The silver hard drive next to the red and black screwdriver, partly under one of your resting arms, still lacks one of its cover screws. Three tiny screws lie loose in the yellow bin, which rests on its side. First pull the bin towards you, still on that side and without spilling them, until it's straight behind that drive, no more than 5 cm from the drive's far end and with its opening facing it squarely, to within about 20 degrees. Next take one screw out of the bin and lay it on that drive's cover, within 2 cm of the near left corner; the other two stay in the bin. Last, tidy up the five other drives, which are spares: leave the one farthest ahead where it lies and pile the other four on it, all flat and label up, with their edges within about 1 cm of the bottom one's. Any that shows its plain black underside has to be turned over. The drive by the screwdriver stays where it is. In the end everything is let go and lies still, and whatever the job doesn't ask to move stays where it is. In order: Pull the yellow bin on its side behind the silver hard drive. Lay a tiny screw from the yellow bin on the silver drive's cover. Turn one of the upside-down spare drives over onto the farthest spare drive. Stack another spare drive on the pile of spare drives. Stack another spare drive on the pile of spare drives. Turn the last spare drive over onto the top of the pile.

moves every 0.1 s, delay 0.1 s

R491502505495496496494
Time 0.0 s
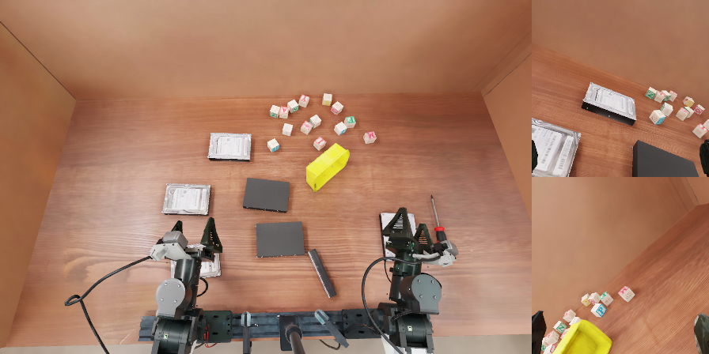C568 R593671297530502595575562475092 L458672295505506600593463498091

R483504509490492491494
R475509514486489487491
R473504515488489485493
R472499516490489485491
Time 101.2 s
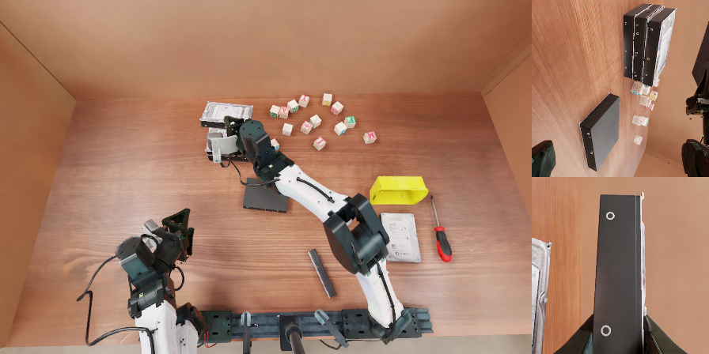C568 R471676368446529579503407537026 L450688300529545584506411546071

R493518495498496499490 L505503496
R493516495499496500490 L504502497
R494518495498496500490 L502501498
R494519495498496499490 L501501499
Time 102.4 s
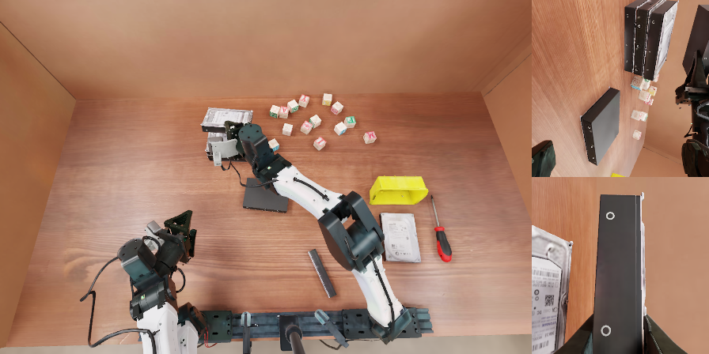C568 R471682369446532578502408539026 L451689299531544584505411545071

R496514494498497500490
R496513494498497500490
R496510495499497499490
R497505496
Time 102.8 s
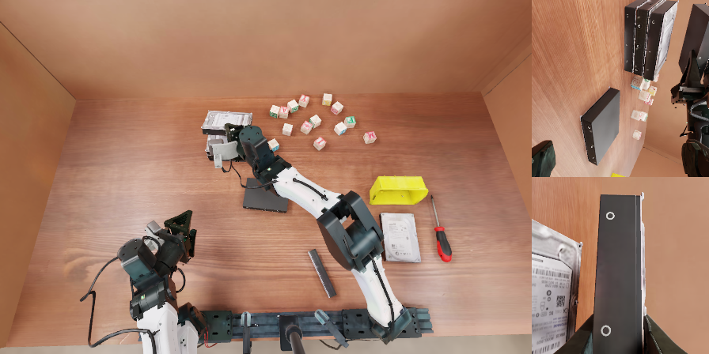C568 R470685368445533576501408540026 L451689299531544584505411545071

R497500498
R498497499
R499497500
R500497500
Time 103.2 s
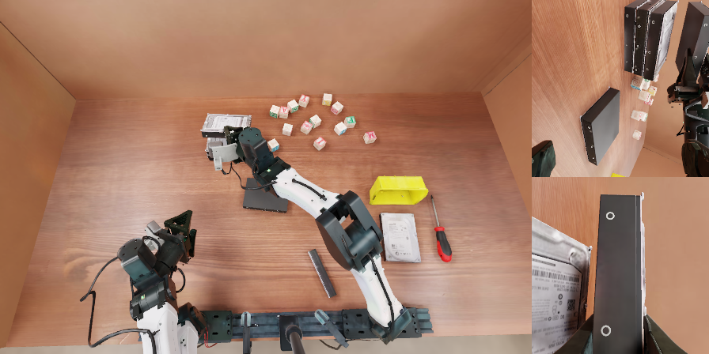C568 R470686367443534575500409541026 L451689299531544584505411545071

R500498501
R500498501
R500498501
R500498501
R500498501
R500498501
R500498501
R500498501
R500498501
R500498501
R500498501
R500498501
R500498501
R499510499496500500490
R498522497493499500490
R498523496492499501490
R498520495492499502490
R498516495492499502490
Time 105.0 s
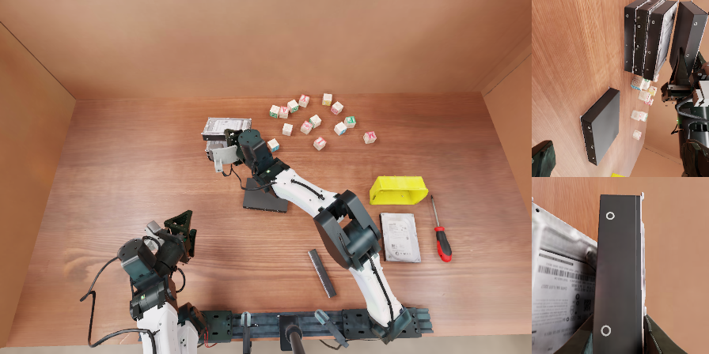C568 R470690366444537574499410544026 L451689299531544584505411545071

R499519494492499500490
R500529491489499499514
R501539488486499498512
R502544486481500501518
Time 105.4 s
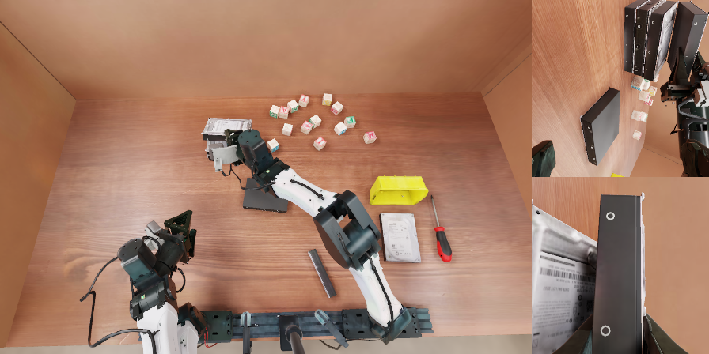C568 R470691366444538573500411546032 L451689299531544584506411545071

R503544485478503504508
R504543486477504505510
R504539488479506506506
R503536482483505504500
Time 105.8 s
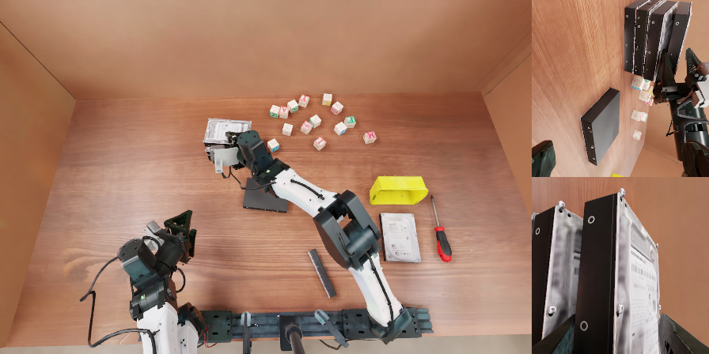C568 R470694364444544570505418556049 L451689299531544584506411545071

R502539472485503500500
R503540466487501498500
R503539461487500496500
R502532455488498496500
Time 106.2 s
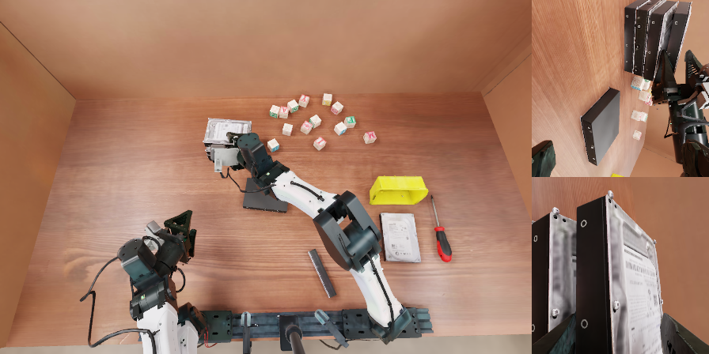C568 R470694362445543571512420558050 L451689299531544584506411545071

R501523451489498496500
R514518453484499497510
R530506463480501498510
R532501477483502500505
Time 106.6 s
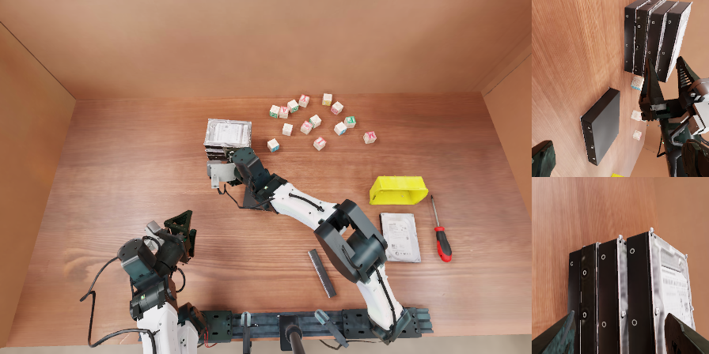C568 R469697349443550565507424565057 L451689299531544584506411545071

R535505479483503500510 L510502499499500501500
R539521470479502498510 L519503499
R541533464477501495505 L523504499
R542532463477502496511 L524505500498496499500
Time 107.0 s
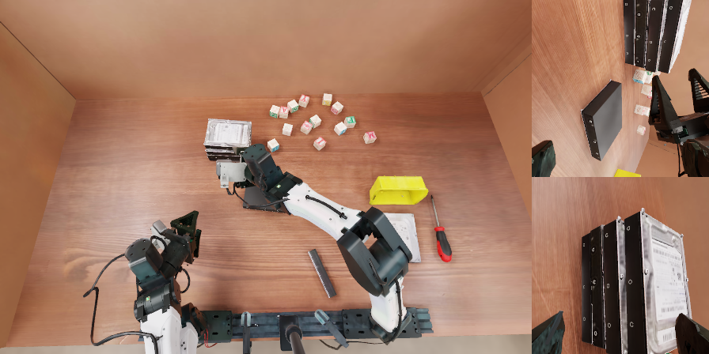C568 R478692344444557560509432573069 L456689298533544583510410543071

R543528462477502496511 L527507500497494498500
R541526462477503496505 L525507501497493497500
R541526462477503496513 L523511502496491498500
R542528460477503496513 L523517502493490499500
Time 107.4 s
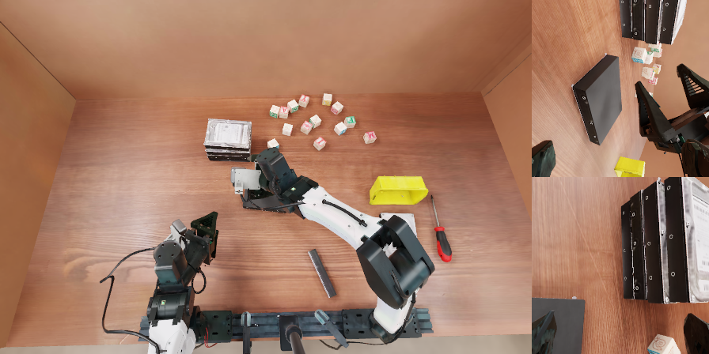C568 R488694335448569551507445583082 L469689298537542583513410541071

R541529461477503496506 L521520502492490499500
R539528463478503496500 L518516506494489499500
R535526466480503497500 L516510509497489499500
R532525469481503497500 L514506509498490499500
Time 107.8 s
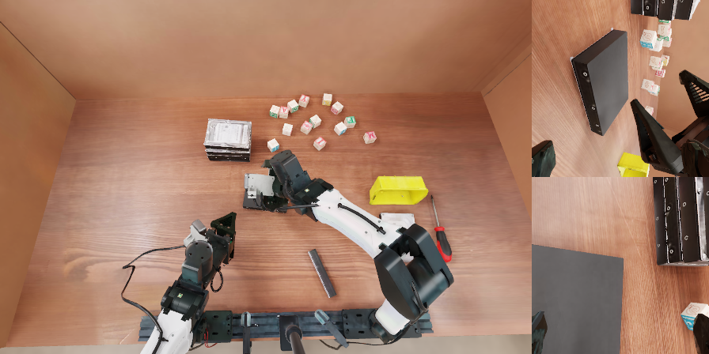C568 R498697328451577541508457590091 L480693299537545581512411544071

R529524471483503497500 L510503509498490499500
R524523474485503497500 L506498509500492499500
R522524476485503497500 L506495511501493498500
R520526478484503496500 L507492512502495497500
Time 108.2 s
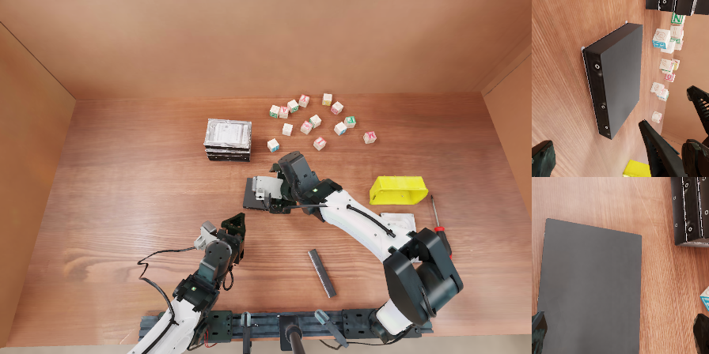C568 R503698325452580536508464593091 L485697299533548581512413547071

R520527479484503496500 L508493512502496497500
R518526481485503497500 L509492512502497497500
R517525483486503497500 L510492512502497497500
R517526483485503497500 L510491512502497496500
